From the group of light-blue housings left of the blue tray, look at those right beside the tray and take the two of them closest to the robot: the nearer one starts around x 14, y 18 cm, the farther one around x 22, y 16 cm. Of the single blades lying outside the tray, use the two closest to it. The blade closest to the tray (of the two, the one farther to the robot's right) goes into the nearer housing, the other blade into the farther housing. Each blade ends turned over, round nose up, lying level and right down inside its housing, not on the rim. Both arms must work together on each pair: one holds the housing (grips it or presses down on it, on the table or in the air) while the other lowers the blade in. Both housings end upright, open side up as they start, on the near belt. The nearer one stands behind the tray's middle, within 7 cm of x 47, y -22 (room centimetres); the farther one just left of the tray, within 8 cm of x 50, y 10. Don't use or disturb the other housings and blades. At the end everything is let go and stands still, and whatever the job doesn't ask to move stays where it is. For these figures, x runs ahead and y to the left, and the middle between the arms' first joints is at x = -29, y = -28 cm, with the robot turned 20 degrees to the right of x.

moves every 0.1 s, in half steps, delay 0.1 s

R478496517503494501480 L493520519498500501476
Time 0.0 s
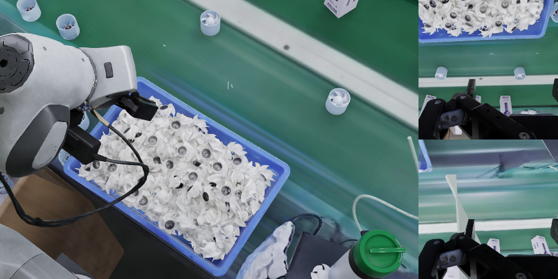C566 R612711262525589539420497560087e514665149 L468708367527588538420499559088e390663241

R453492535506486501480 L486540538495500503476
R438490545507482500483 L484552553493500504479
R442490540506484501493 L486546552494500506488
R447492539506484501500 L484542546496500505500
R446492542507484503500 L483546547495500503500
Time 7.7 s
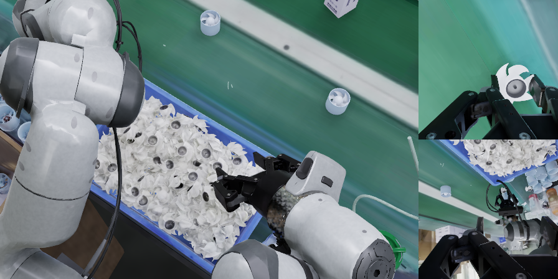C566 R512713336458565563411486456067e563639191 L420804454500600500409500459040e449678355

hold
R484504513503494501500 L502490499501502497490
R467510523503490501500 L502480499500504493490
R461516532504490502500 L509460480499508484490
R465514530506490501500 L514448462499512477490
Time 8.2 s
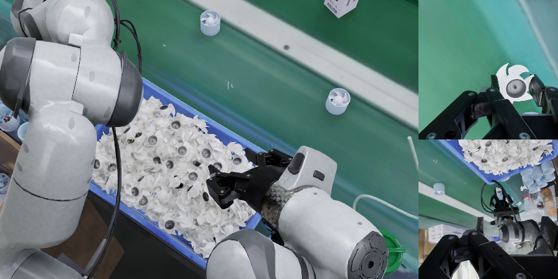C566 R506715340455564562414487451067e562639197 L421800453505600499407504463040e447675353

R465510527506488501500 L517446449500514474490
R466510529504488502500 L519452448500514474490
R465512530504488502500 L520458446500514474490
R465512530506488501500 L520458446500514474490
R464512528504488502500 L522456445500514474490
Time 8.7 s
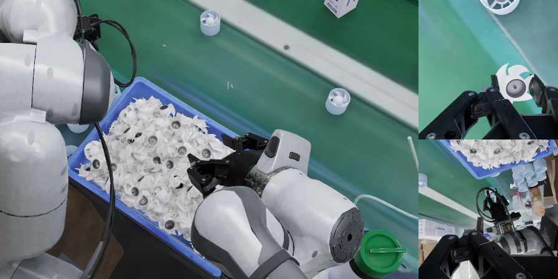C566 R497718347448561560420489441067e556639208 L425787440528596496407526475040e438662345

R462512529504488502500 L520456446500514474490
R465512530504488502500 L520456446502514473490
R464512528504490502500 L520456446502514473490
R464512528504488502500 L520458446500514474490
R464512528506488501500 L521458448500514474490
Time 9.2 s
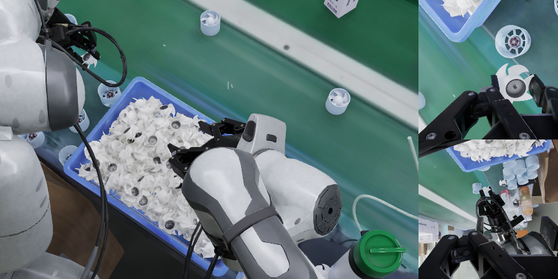C566 R487722354441558556427491432067e545640216 L430775425549587490413547487040e431653336

R465512530504488502500 L521456448502514473490
R466514529504490502500 L520456446502514473490
R466512529504488502500 L519456445500514474490
R465512527504488502500 L522458445500516474490
R464512528503488501500 L522456445500516471490
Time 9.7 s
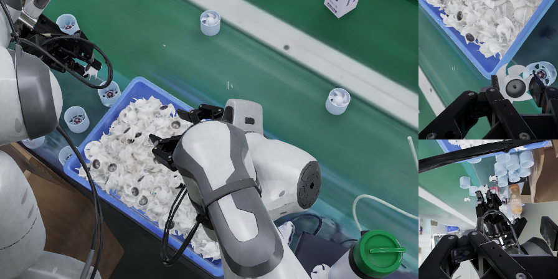C566 R477725361435556551435493424067e533644224 L436764411566573482426567499040e426649329

R464514528503490501500 L520456446500514471490
R462514527504490502500 L519456448502514473490
R465514527504488502500 L521456448500514474490
R466514529504488502500 L521456448500514474490
R465514530504488502500 L517456449500514474490
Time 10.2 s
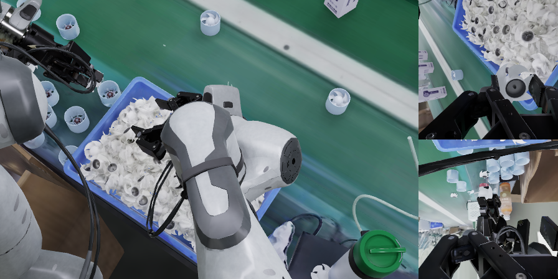C566 R468729368429554546443496418067e524649231 L441753397579554471445583507040e423647326

R464514526504490502500 L515456450500514474490
R471512521502490503500 L515462457500512478490
R479506516501492502500 L511474469502508484490
R481508515501494502500 L511478474501506487490
R478510514503494501500 L508478476500506488490
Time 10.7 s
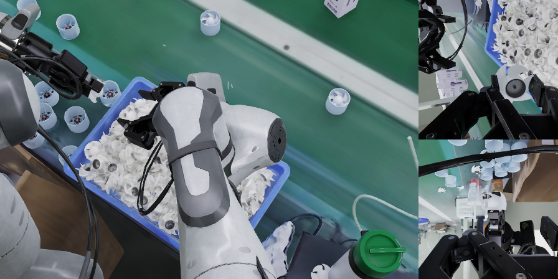C566 R460732373425552542450498413067e518655238 L444744387584540463462592512040e421646324

R479512511503494501500 L507482481501506490490
R486510511501494502500 L505486485502504492490
R491504508 L505488485500504493490
R491504508499496503500 L503490486501502494490
R489506505 L504490488501504494490
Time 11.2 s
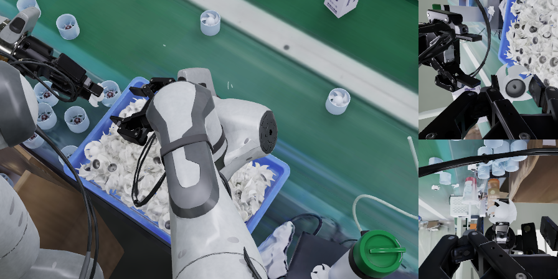C566 R456735376424551540454500411067e516659241 L445741383585533460469594513040e421646323

R488506508501496502500 L506490487501504494490
R490504507 L504490488
R496502505 L501494494
L500496496
hold
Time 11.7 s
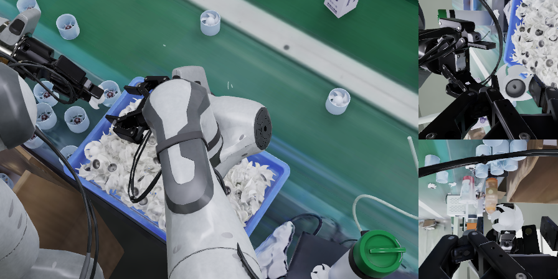C566 R454736377423550539455501410067e515660243 L446739381585532458471595514040e421645322

hold
hold
hold
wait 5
R494502502501496497500
R487502506500494496500
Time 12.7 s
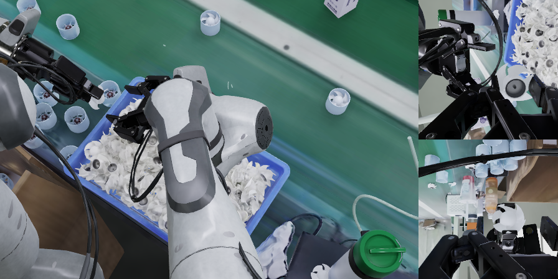C566 R454736377422550538456500410067e515661244 L446739381585532458472595514040e420645322

R477508512500492496500
R476514515501492497500
R480514513501494497500
R486508511
R485504507501496497500
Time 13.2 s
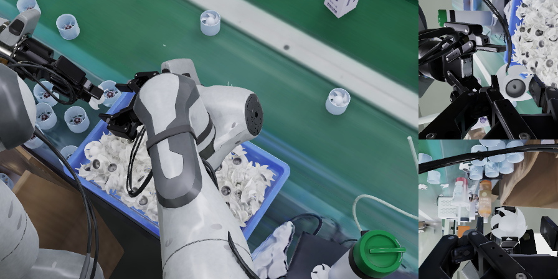C566 R449738379422552533462501408067e513665246 L446739381585532458472595514040e420645322

R492506505
R493508507
R490508507
R487508506
R491506508500502500460
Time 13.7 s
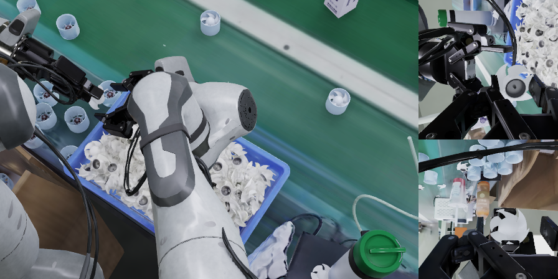C566 R446739380422553532463502407067e512666248 L446739381585532458472595514040e420645322

R497502507500502500460
R498502504500500500460
R498502504500500500460
R499502503500500500460
R499502503502500499461
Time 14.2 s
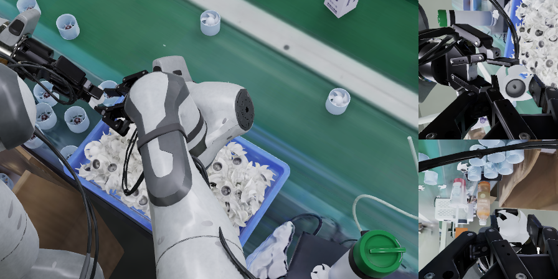C566 R446739380422553532463502407038e512667248 L446739381585532458471595514040e420645322

R499502503502500499461
R499502503500500500461 L500500500499500498526
L498498501497500499526
L493496504497496502526
L486496511497492507520
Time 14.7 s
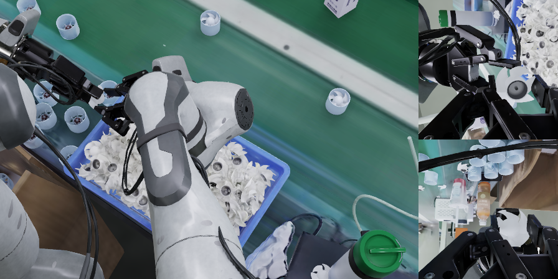C566 R446740381422553532463502407038e512666247 L446739381585532458471595512055e420645321

R525494486498502489490 L467490519496482517511
R552490474494504480490 L455486522492476524500
R563482462494506475490 L446492520491474527500
R559484462493506478490 L449504521492474524500
R534500478465532501490 L453522523492474524500
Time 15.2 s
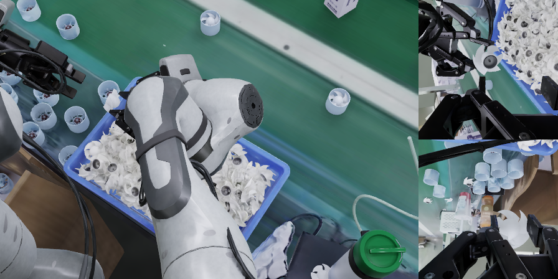C566 R458737376432566533460505409038e514661243 L434737387585547474451587498066e418642314

R509504492438560526490 L455526519492474524500
R500504500432566532490 L458536515490476525500
R499500498431566533490 L460542512490476525500
R499498498431566533490 L468550509493474526500
R500500500431568533490 L473552506493474526500
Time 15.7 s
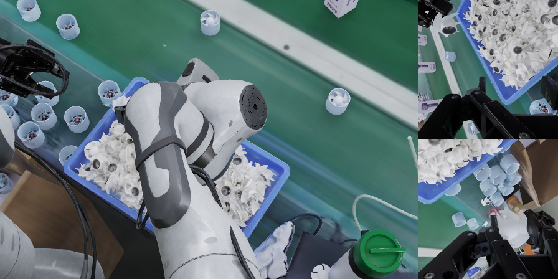C566 R459737375433567533426443464038e515659241 L423747392576564489435573478066e418641308

R500500500431568533490 L479554501492474524460
R499500498431568533490 L481556503490474525460
R499500498431568533490 L486560500491474527460
R499500498431568533490 L490560495491476527468
R500500500431568533490 L492560491493476526478
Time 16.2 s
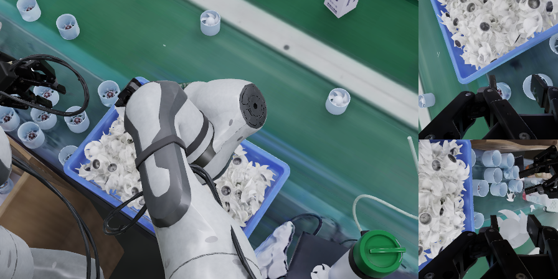C566 R458737375433567533454428552038e515659241 L418762392560580500428554456035e418639303

R502500499431568533490 L492560488493474526487
R500500500431568533490 L497554485492474524500
R499500498431568533490 L501550483490474525500
R499500498431568533490 L505542482491474527500
R500500500431568533490 L510538479491474527500
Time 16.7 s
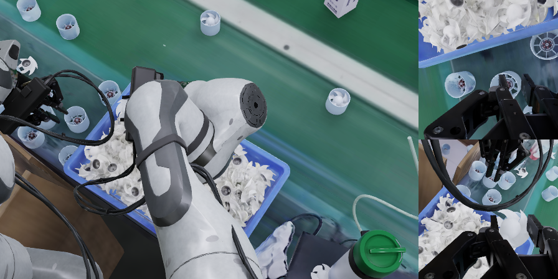C566 R459737375433567533523477594038e515659241 L417776389539592505431532435022e420639300

R500500500461538518490 L513530475493474526500
R500500500491508504490 L511528476491476527500
L512522478492478524500
L511516481492480522500
L502508489498488511500
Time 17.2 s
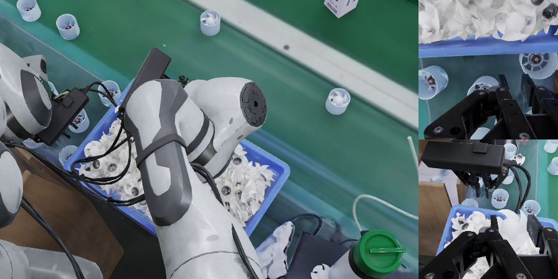C566 R459737375433567533540495592038e515659242 L421783383517598504443513419022e423638297

L502506489498490511500
L502510489496486512500
L507510488494488513500
L504506495497492507500
L496510498497492507500
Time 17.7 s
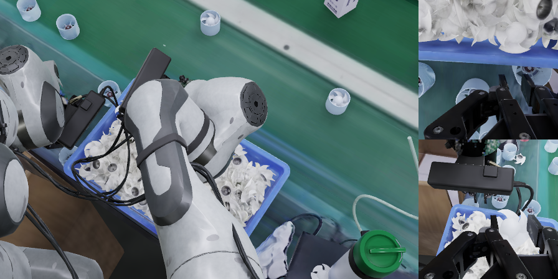C566 R459737375433567532540496592038e515659242 L423785381508600502449506414022e424638297

L498514497498490511500
L501518497497488514500
L501514497497490509500
L497508499498496504500
L497502502
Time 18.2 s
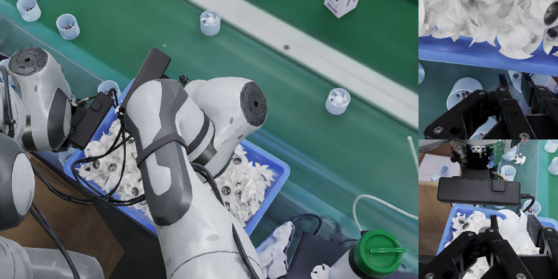C566 R459737375433567532540496592038e515659242 L423788380501600500456500410022e425638300

hold
hold
L494510499497502495500
L493518497492504488500
L494526499492502484500
L501526502493502485500
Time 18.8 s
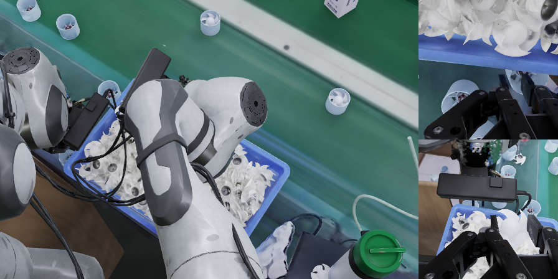C566 R459737375433567532540496592038e515659242 L421791379507600496455500411022e425639304

L503524501494502487500
L501520502495502489500
L501514502496502491500
L500508500
L500510500
